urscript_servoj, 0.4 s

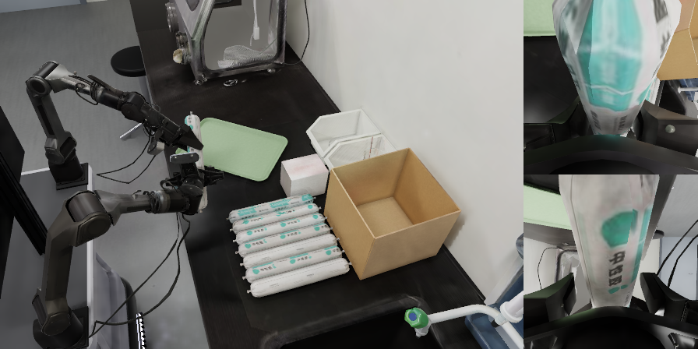R joints 20 118 -82 83 52 -114, 413 32 172, 20 90 -39, -98 20 -5, 67. L joints -27 94 -69 -2 19 113, 426 82 214, 69 -35 -63, 36 -59 72, 38. Camera 336 -886 1039, 21 68 -70, 96 -29 0
servoj([0.3510, 2.0524, -1.4278, 1.4505, 0.8990, -1.9823]) # right
rq_move(62) # right
servoj([-0.4748, 1.6437, -1.2115, -0.0293, 0.3240, 1.9675]) # left
rq_move(144) # left

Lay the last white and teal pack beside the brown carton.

servoj([0.3567, 2.0475, -1.4362, 1.4457, 0.8845, -1.9834]) # right
rq_move(176) # right
servoj([-0.4741, 1.6426, -1.2117, -0.0270, 0.3229, 1.9676]) # left
rq_move(177) # left
